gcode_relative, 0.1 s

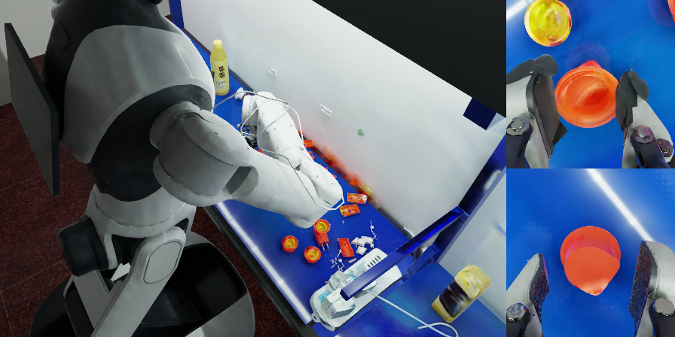R 351 68 25, 22 26 -94, 76 -65 -1, 55. L 255 351 32, 29 -17 -94, -51 -86 0, 35. Camera -170 -635 941, 37 54 -75, 82 -57 0

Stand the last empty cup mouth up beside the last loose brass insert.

T1 G91 G1 X0.2 Y-0.1 Z1.3 A0.0 B-0.1 C0.0 S15.4
T2 G91 G1 X0.3 Y0.3 Z0.9 A0.0 B0.0 C0.0 S49.7
